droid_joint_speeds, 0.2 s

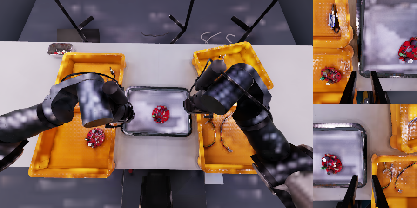R joints -32 -30 23 -119 -30 109 -44, 279 -163 103, 5 1 -100, -2 -100 -1, 29. L joints -43 51 -47 -124 45 94 20, 236 156 87, 0 0 -100, 2 -100 0, 28. Camera 147 3 602, 29 1 -96, 2 -100 0

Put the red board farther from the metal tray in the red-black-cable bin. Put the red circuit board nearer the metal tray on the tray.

[-0.56, 0.61, 0.53, 0.74, 0.28, -0.06, 0.27, 0.38, 0.71, 1.06, 0.26, -0.48, 0.16, -0.71, 0.24, 0.38]
